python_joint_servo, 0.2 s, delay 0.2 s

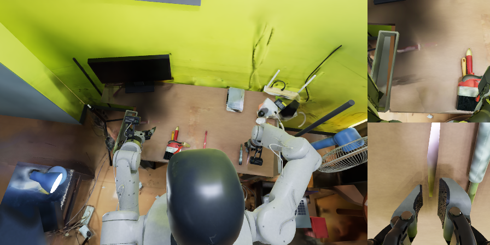R joints 5 -52 -62 -68 -125 -15 -34, 371 -374 15, -11 2 -99, 21 98 0, 18. L joints 89 -85 -92 -126 78 -7 -63, 458 233 284, 81 -14 -57, -16 -99 2, 121. Camera 79 26 1359, 34 0 -94, -4 -100 -1
right.servo_j([0.084, -0.903, -1.074, -1.191, -2.178, -0.263, -0.585])
right.gripper.move(0.018)
left.servo_j([1.555, -1.483, -1.612, -2.207, 1.358, -0.116, -1.099])
left.gripper.move(0.121)

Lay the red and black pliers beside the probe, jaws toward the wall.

right.servo_j([0.294, -0.849, -1.092, -1.424, -2.183, -0.401, -0.604])
